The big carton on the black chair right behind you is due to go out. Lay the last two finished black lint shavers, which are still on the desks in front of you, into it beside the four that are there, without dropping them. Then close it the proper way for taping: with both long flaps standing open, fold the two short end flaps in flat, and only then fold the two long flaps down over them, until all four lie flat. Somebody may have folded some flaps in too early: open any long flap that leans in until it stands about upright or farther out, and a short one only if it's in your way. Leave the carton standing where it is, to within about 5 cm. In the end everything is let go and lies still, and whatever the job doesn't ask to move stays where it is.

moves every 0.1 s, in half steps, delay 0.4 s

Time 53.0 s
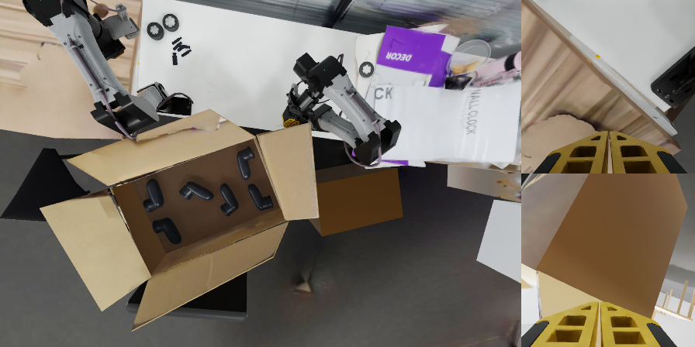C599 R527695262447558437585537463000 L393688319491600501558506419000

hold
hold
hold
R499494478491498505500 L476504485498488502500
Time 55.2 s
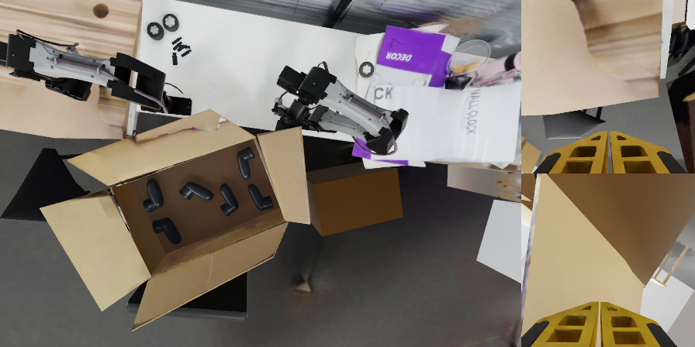C599 R520682248455536418581554479000 L359693285477594477593515467000

R455474497526490517500 L474506414481470506500
R458482499526494515500 L477504418481472506500
R458482499528494517500 L478504418481472506500
R456484499528494517500 L480504416481470506500
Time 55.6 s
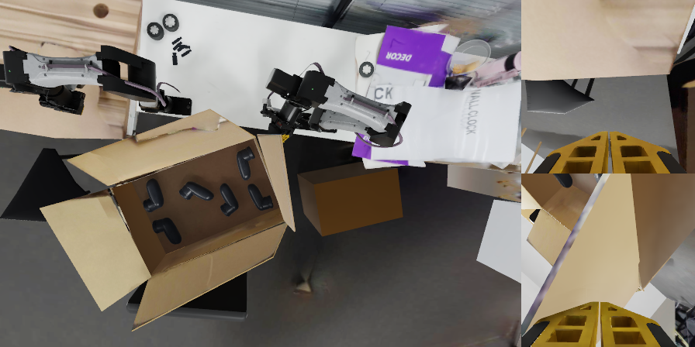C599 R513676246460539417575566494000 L352694272476591465597519482000

R456484501528496519500 L483504419481472506500
R447486498533494520500 L483504419481470506500
R441486495535492524500 L484502417479468506500
R432490488539492526500 L486502411477464509500
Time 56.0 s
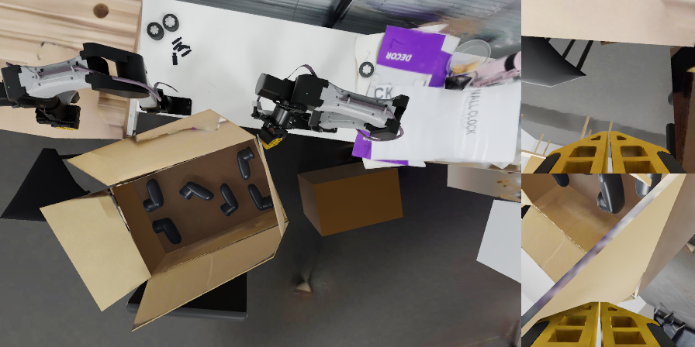C599 R508675244463545419571570506000 L346695259477586454597524497000

R428494484539492526500 L484496409475460511500
R425496480539494526500 L488492409473456513500
R423500479539496524500 L485486407472454515500
R425506478539496524500 L483474403468452520500
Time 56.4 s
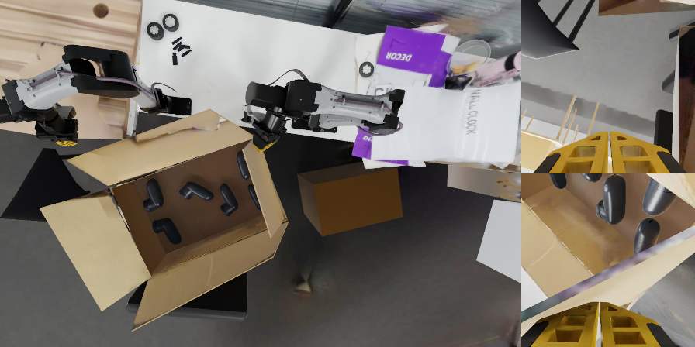C599 R502675240466552422564574521000 L343698246482580443596528509000

R425510478537498524500 L485470403466450520500
R426518482537498524500 L491468402464450520500
R427522482537498522500 L495468404464450520500
R441510497528500519500 L496466432472464517500
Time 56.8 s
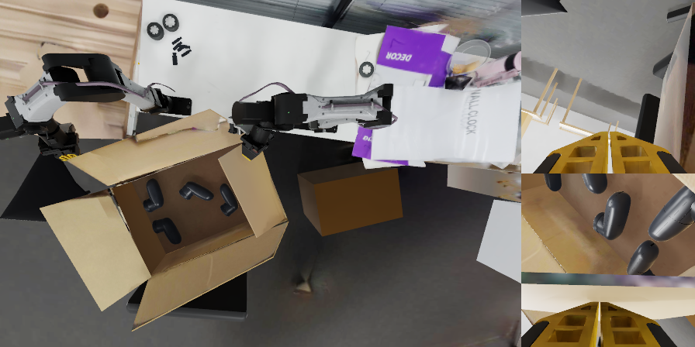C599 R493676234467561428555574539000 L341701232493572431592532524000

R448512500527498521500 L497466438472468517500
R448510502525498523500 L497466442472470517500
R449512496525496521500 L497470438472470517500
R458506503520498518500 L499474456479478512500
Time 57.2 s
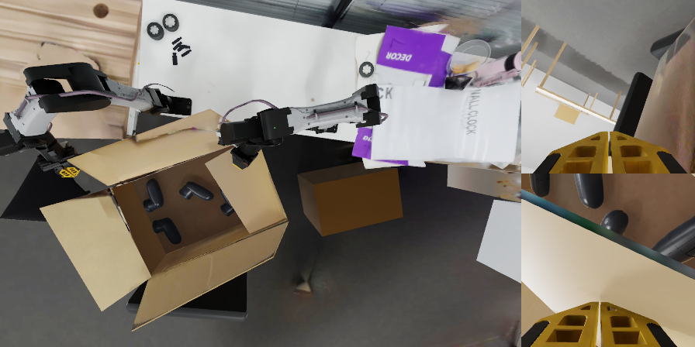C599 R486682228468570436549570552000 L339701218506561421582542538000

R462502504518498518500 L500472462479482510500
R462498506516498518500 L496470464479484512500
R464500504516498516500 L498472464481482510500
R466502506514498515500 L498476468483484508500
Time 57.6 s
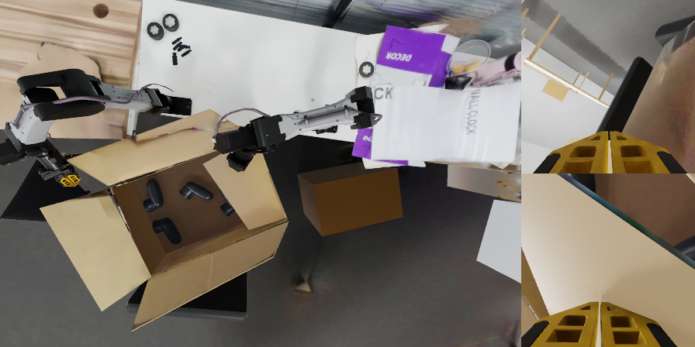C599 R482688226468574441545566560000 L340700210513553416575550544000

R466500506514498517500 L497476470483486510500
R466504506514500515500 L497476472485486510500
R468510506516500512500 L499476472485486510500
R471514507515500510500 L497476472485488510500
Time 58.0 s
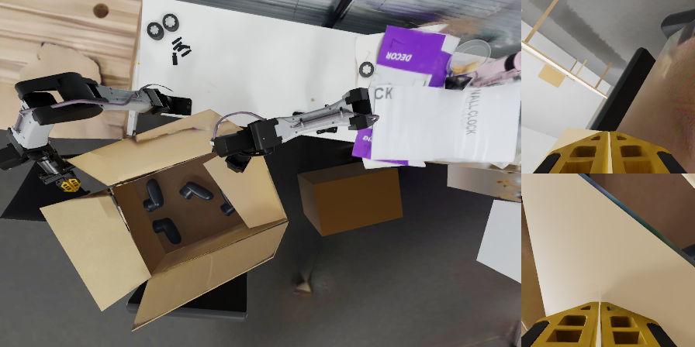C599 R481690226468576444542565563000 L340700206518547414571555545000

R473514509515500508500 L496478478487490510500
R473514511513502507500 L496478484491492507500
R475514511513502507500 L493478489491494507500
R475514511513502507500 L493478491491494507500
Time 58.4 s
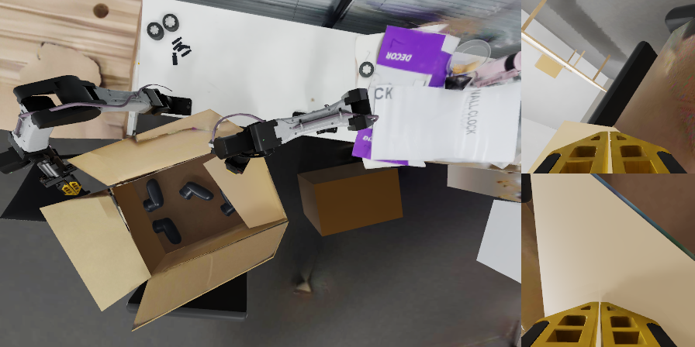C599 R480690225466576444539565565000 L340699203521544413568558545000

R475514511513502507500 L495480491493494507500
R475514511513504505500 L493482491493496507500
R477514513512504503500 L495484493494496505500
R479514512510504503500 L500492496
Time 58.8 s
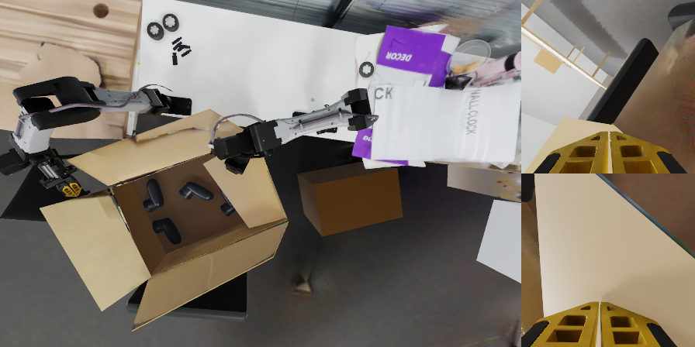C599 R479690225466576444538565566000 L341699202522542412567559545000

R481514514510504503500 L500494496
R483514514510504503500
R483514514510506503500
R483514514510506503500
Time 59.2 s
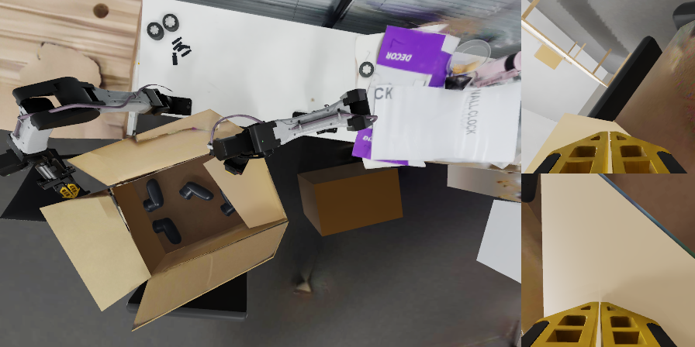C599 R479690224465575444536566566000 L340697201522540411564562545000

R483514514510506501500
R487514514510506501500
R489514513508506501500
R490514515508506499500
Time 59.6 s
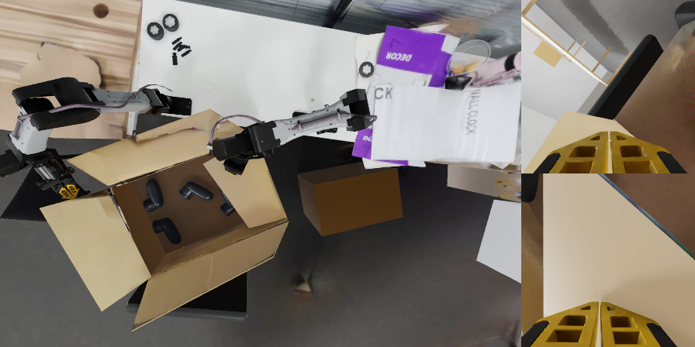C599 R478689224465575445536565567000 L340696201523540411564563545000

R492514515508506499500
R491514513508504499500
R491514513508504499500
R491514513508504499500
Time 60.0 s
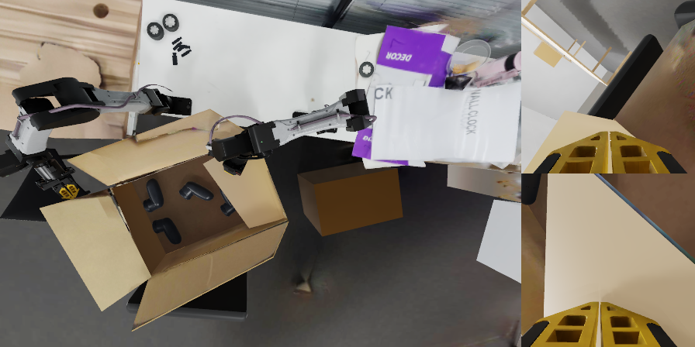C599 R477689224464576445535565567000 L340696201523540411564563545000

R491514513508504499500
R491514513508504499500
R491514513508506499500
R493514513508506499500
R494496517510504503500 L505496473488490503500
R497480523513502507500 L512492446476480505500
R502458520517496512500 L522480447474478503500
R508438513516492516500 L532466464477482497500
R515416492515484524500 L527444491483490496500
R525398473514476533500 L527434505489494495500
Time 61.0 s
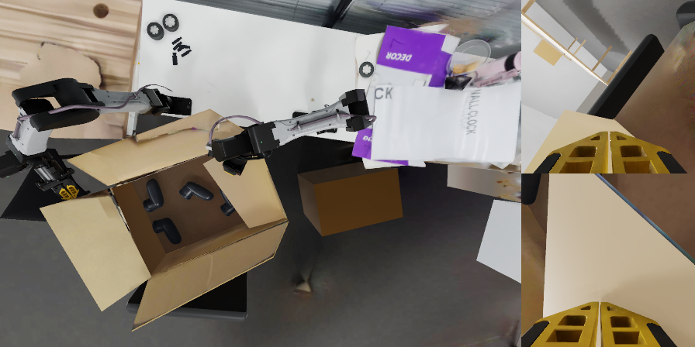C599 R477689224464576446535564568000 L339696198524538411561565544000

R537394453512470535500 L528422513494496497500
R545394451510470535500 L530404515494498503500
R546398448510472535500 L532396514494496505500
R550406448510472533500 L534400516496496504500
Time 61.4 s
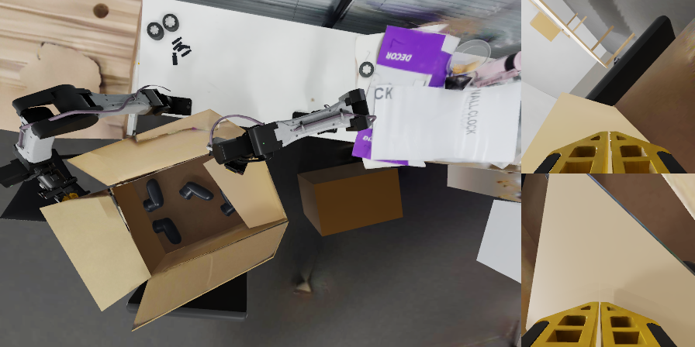C599 R480687226465582455531556577000 L343694192532529410558569543000

R550414446508474531500 L538408514496494504500
R550418448505474530500 L544410511497490506500
R552420448505476530500 L554412512497488508500
R552420448505476528500 L558416511497486510500
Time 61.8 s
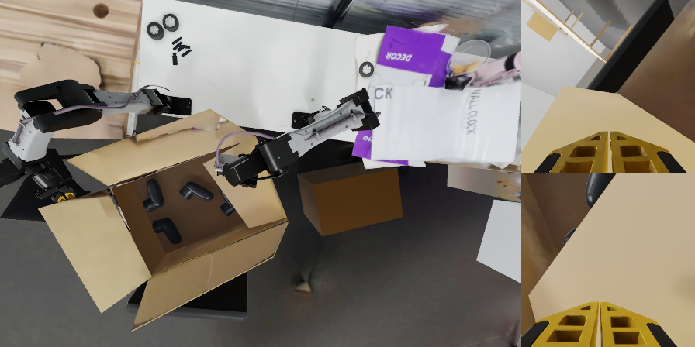C599 R487678216465583456511550586000 L347686195535530411562564545000

R552424446503478528500 L566420517501488512500
R550430444503478526500 L571426522504488516500
R550442444505480524500 L574438528510490521500
R548448442505480524500 L574450532513490525500
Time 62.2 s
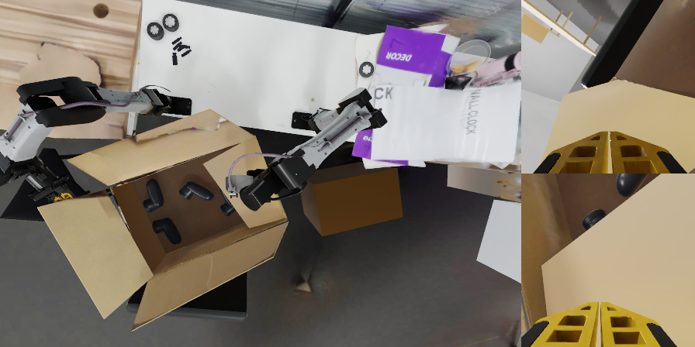C599 R495672206464583457492543590000 L353677197540532414564557551000

R546452442505482524500 L574468532518492530500
R546452442504482522500 L572482534520492534500
R544452443503484522500 L572496532522492538500
R544454441503484522500 L568510532524492537500
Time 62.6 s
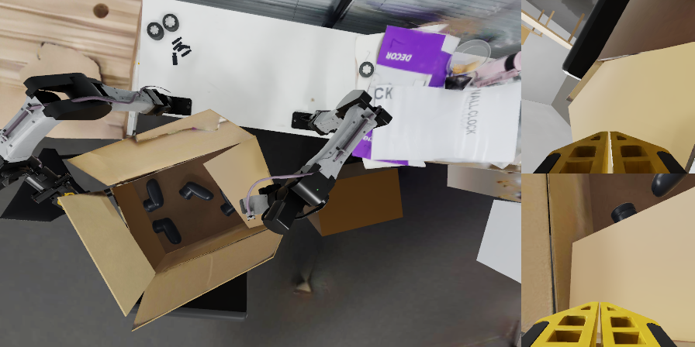C599 R505666194462582456475536590000 L365669200546538420561552560000

R541458439503486524500 L566526529526492535500
R539460437503486524500 L562540527528492531500
R535464436503488526500 L557552524528494531500
R531466436503488526500 L555556522526494531500
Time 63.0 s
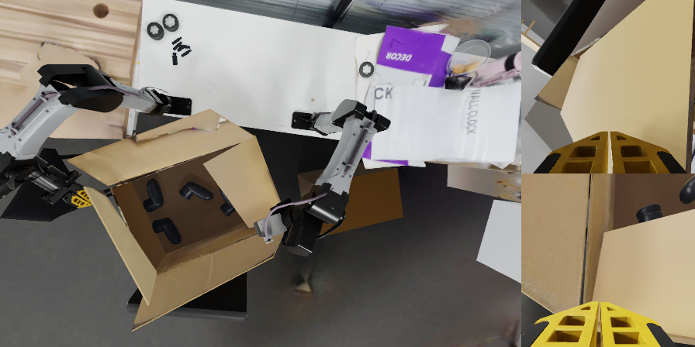C599 R513664183460581457460527588000 L377665203545552428549553569000

R521474433503490526500 L552562516524494533500
R512482432505492528500 L550566514524492535500
R503480457502496520500 L526552515519498528500
R494482468500498518500 L514554515517500526500
